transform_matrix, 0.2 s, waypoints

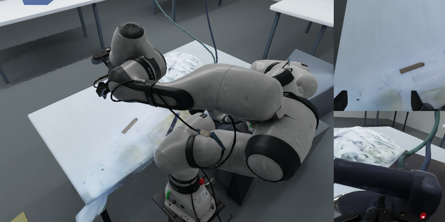R 387 -215 71, 58 -72 -38, -71 -68 19, 0. L 350 353 387, 49 1 -87, -2 -100 -2, 89. Camera -326 682 950, 55 -49 -68, -67 -74 0
right matrix: 0.394 -0.711 0.582 0.387 -0.166 -0.678 -0.716 -0.215 0.904 0.186 -0.385 0.071; gripper: 0.000
left matrix: 0.874 -0.019 0.485 0.350 -0.025 -1.000 0.005 0.353 0.485 -0.017 -0.874 0.387; gripper: 0.089

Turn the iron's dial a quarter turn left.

right matrix: 0.414 -0.718 0.560 0.373 -0.204 -0.672 -0.712 -0.233 0.887 0.181 -0.424 0.056
